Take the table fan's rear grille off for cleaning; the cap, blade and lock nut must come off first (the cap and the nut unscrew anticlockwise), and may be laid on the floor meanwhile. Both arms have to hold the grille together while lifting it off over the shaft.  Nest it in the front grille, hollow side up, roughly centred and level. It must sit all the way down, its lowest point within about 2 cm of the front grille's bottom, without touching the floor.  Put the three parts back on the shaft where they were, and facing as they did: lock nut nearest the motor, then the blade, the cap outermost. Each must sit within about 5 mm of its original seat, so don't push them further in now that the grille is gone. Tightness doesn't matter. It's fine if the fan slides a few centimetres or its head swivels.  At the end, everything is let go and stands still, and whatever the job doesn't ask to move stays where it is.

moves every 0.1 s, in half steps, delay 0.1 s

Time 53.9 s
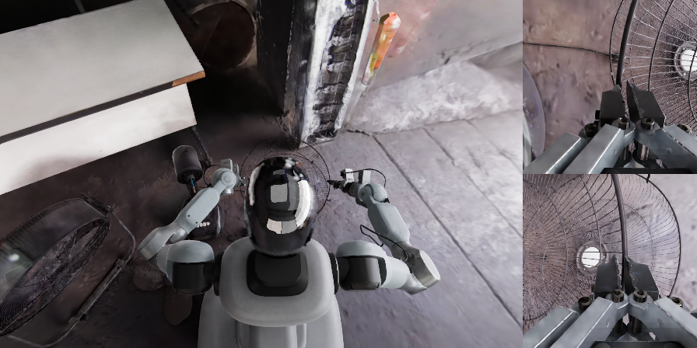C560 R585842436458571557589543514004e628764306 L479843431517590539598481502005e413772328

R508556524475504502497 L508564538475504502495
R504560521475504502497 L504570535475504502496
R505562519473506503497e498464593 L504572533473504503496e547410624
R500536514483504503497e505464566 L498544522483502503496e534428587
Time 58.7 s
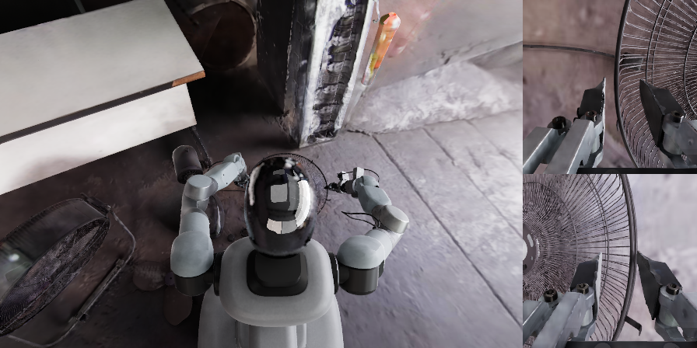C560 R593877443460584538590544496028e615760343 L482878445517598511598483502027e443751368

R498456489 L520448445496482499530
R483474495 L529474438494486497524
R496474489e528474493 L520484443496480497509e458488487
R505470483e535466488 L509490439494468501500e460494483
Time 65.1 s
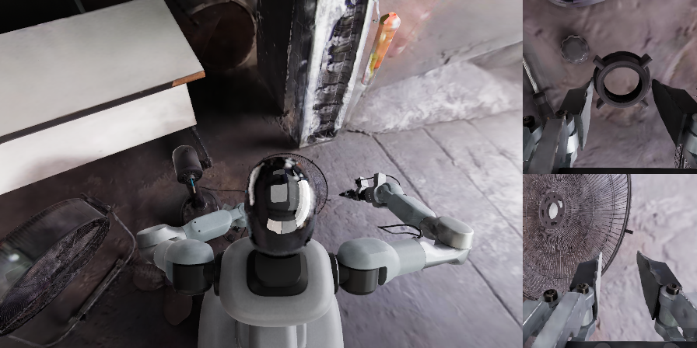C560 R602849419460583538589545497028e645729321 L473867388486596526544483588047e408768327

L471416479532508512490e470510416
L464420475530504513490
L461418479532504514490
L459420481532504512490e477500399
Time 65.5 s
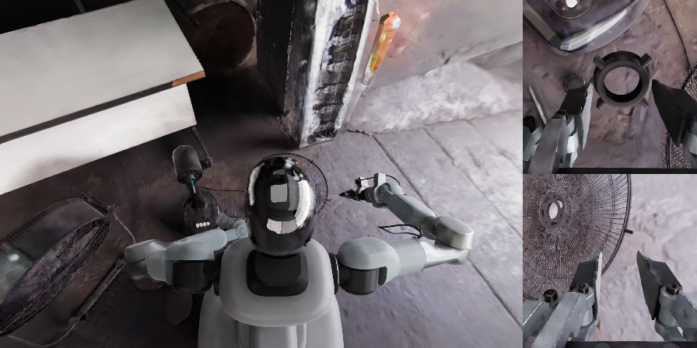C560 R602849419460583538589545497028e645729321 L464850385477584549551467580047e401768313

L453424478532502512490e480494393
L449424479532502514490
L448424483532504514490
L450424485532504514490e491476387
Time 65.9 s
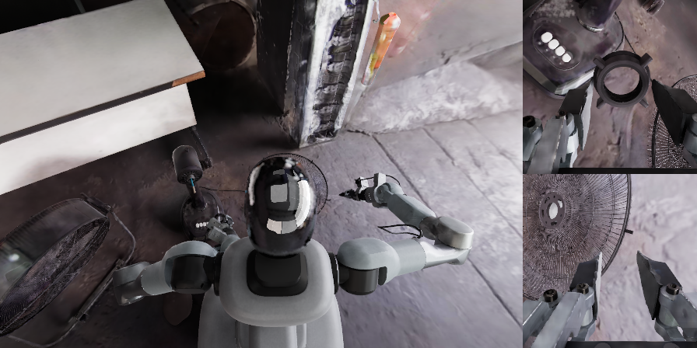C560 R602849419460583538589545497028e645729321 L454834382471566569557454568047e397765292

L446426484532502516490e504474375
L446428484532502516490
L445426488532502516490
L446422493534502514490e541466367
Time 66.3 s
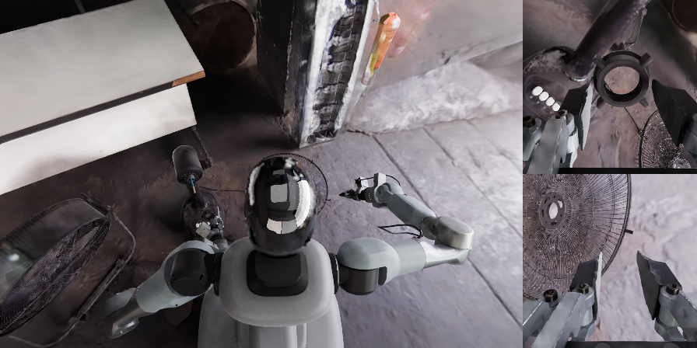C560 R602849419460583538589545497028e645729321 L444818380467544583565446554047e397760269

L446420495534502514490e563470363
L449420501531500518490
L455416512531500518490
L490414537526500513490e576522446
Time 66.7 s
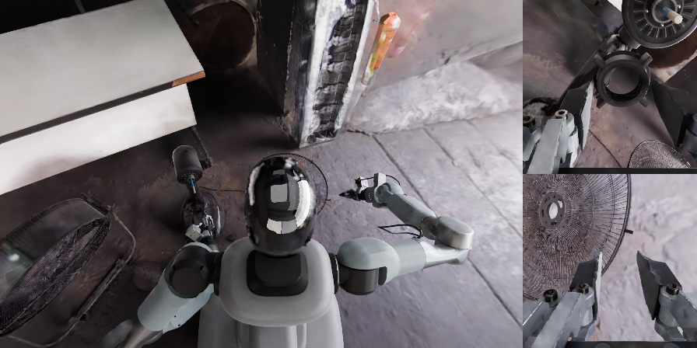C560 R602849419460583538589545497028e645729321 L435801380466518592572442538047e407755247

L515418551519500509490e586546470
L516444537513500504490
L500474514506498501490
L498496502
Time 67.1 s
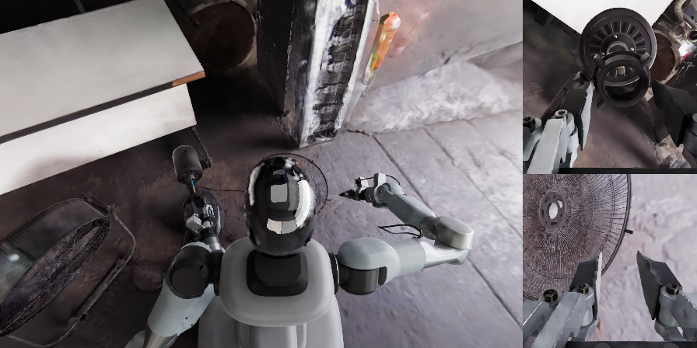C560 R602849419460583538589545497028e645729321 L436789387466506594576443531047e419760241

L498496502
L499494504
L499494504
L500496502
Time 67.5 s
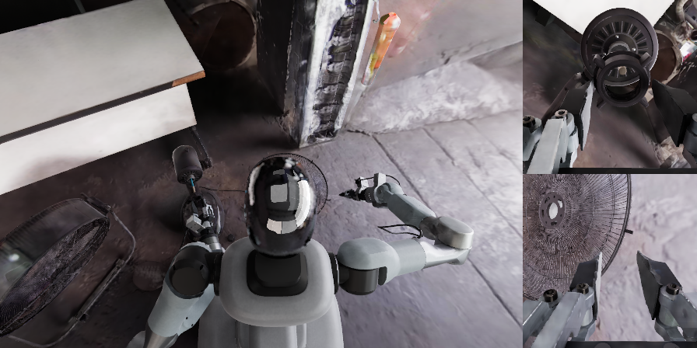C560 R602849419460583538589545497028e645729321 L436789387465506594576443532047e419760241

hold
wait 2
L489500527
L482500548
L479500553e530534515
